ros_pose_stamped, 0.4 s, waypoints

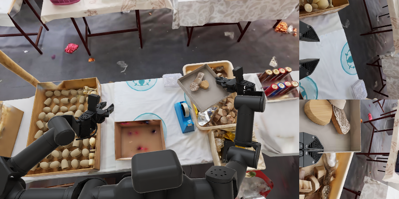R 625 -437 188, 69 37 -62, 48 -88 1, 2. L 447 231 264, 68 -25 -69, -34 -94 1, 37. Camera 56 3 1185, 41 0 -91, -4 -100 -2
right_pose: {position: {x: 0.6247, y: -0.4371, z: 0.1880}, orientation: {x: -0.873, y: -0.222, z: -0.421, w: 0.104}}
right_gripper: {position: 0.0022}
left_pose: {position: {x: 0.4470, y: 0.2312, z: 0.2640}, orientation: {x: 0.906, y: -0.157, z: 0.386, w: 0.072}}
left_gripper: {position: 0.0368}

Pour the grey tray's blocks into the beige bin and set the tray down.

right_pose: {position: {x: 0.6330, y: -0.5668, z: 0.1947}, orientation: {x: -0.889, y: -0.146, z: -0.434, w: 0.015}}
right_gripper: {position: 0.0000}
left_pose: {position: {x: 0.4470, y: 0.2312, z: 0.2640}, orientation: {x: 0.906, y: -0.157, z: 0.387, w: 0.072}}
left_gripper: {position: 0.0380}
